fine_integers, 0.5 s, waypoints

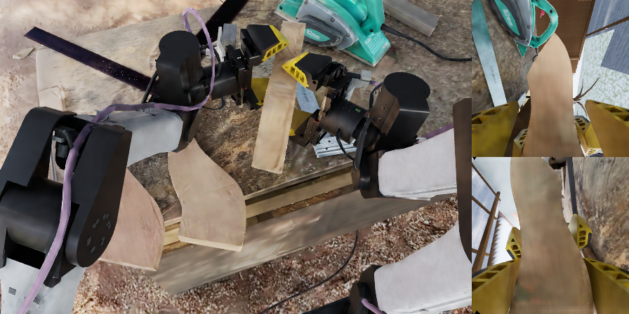R 357 -227 145, 84 54 -9, -17 10 -98, 85. L 416 -237 143, 5 -100 0, 0 0 100, 93. Camera 29 -23 595, 45 -17 -87, -32 -95 1
35710,-22713,14490,-14167,9402,-6190,8526,41580,-23675,14332,15724,419,424,9344

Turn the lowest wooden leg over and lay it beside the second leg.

35720,-22718,14499,-14166,9398,-6196,4435,41206,-25025,14393,15650,530,682,9392
